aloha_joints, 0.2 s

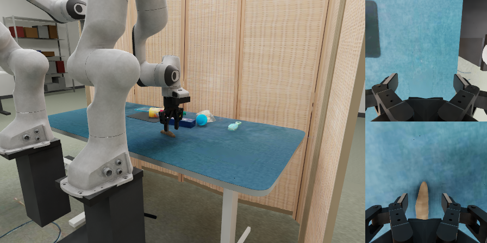R joints -1 12 9 -151 -6 162 70, 421 -177 45, 0 0 -100, -98 18 0, 53. L joints 0 -41 0 -152 -1 112 46, 332 252 322, 0 -2 -100, -100 -1 0, 85. Camera -459 -858 400, 79 55 -28, 58 -82 0
[0.007, -0.707, 0.004, -2.659, -0.016, 1.950, 0.799, 1.00, -0.012, 0.210, 0.158, -2.630, -0.108, 2.832, 1.219, 0.62]

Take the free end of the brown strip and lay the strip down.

[0.007, -0.707, 0.004, -2.659, -0.016, 1.950, 0.799, 1.00, 0.008, 0.273, 0.130, -2.613, -0.151, 2.883, 1.237, 0.62]
